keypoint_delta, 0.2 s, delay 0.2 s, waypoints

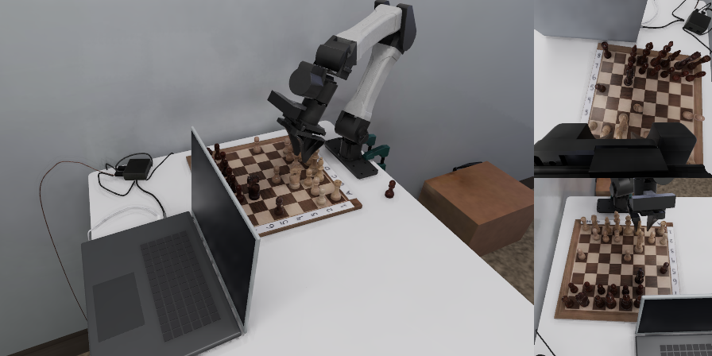R 88 531 764, -42 87 -24, -50 -1 87, 33. Camera 644, 0 62 78, 100 0 0

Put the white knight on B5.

R490530499497500506503500498
